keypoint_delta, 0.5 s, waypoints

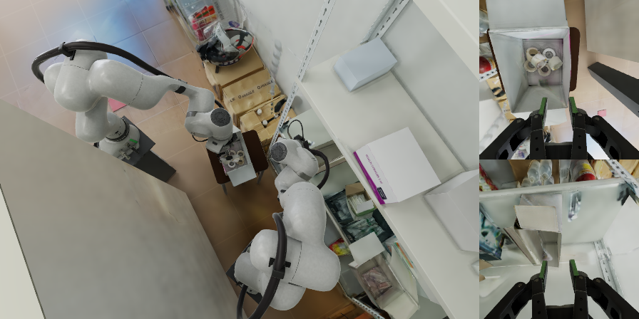R 316 1193 327, 54 80 25, -42 0 91, 42. L -90 1218 352, -4 100 -1, -94 -5 -33, 40. Camera 2141, -1 97 23, 100 1 0

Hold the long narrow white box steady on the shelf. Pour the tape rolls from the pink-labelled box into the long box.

R521561513500502493499502502 L486559468506500500497499498
